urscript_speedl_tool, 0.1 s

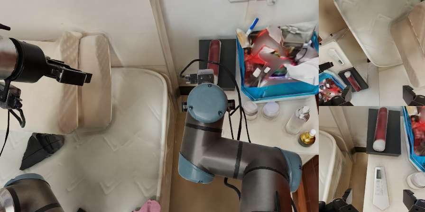R 16 706 360, 3 91 42, 100 0 -5, 87. L -285 446 351, 27 87 41, -86 2 51, 87. Camera 1356, -17 87 47, 98 19 0

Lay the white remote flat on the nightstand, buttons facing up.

halt
